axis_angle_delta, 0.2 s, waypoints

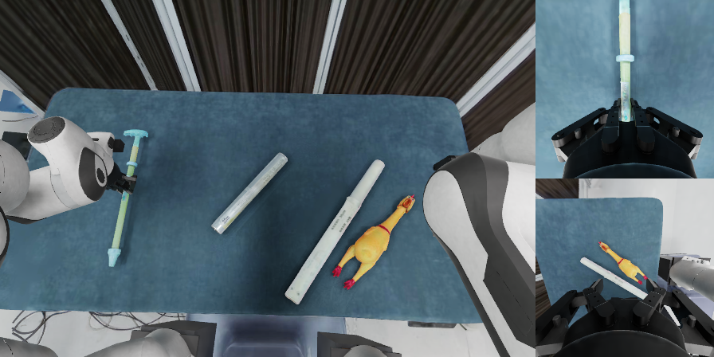R 335 -310 303, 0 -1 -100, -100 -2 0, 85. L 424 438 45, 1 0 -100, 7 -100 0, 16. Camera 148 -12 850, 39 4 -92, 7 -100 -1

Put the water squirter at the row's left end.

right position: 0.0 0.0 0.0
left position: 1.2 0.5 -1.3; rotation: 0.01 0.50 -0.86 1.4; gripper: 0.0
